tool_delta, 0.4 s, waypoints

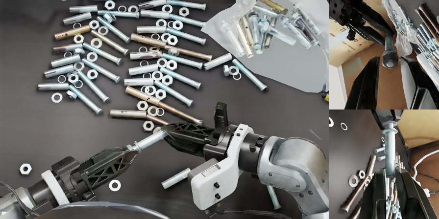R 8 670 185, -88 35 32, -13 -83 54, 10. L -51 661 155, 82 17 55, -41 84 36, 22. Camera 759, 0 95 31, 100 0 0

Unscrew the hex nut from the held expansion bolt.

R500500500500501499490 L501499496501500480486
